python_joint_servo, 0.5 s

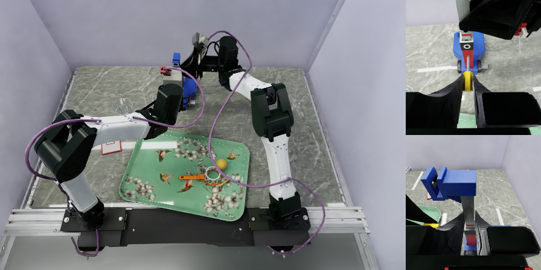R joints 18 133 104 30 -68 -1, 497 35 218, 5 100 0, 100 -5 1, 16. L joints -45 99 60 20 -37 -13, 414 43 173, 96 -9 -28, -9 -100 1, 15. Camera -197 -38 878, 53 -2 -85, -1 -100 1
right.servo_j([0.318, 2.326, 1.810, 0.517, -1.180, -0.013])
right.gripper.move(0.016)
left.servo_j([-0.780, 1.735, 1.040, 0.353, -0.641, -0.229])
left.gripper.move(0.015)

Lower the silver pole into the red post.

right.servo_j([0.317, 2.343, 1.809, 0.512, -1.175, -0.014])
right.gripper.move(0.013)
left.gripper.move(0.000)
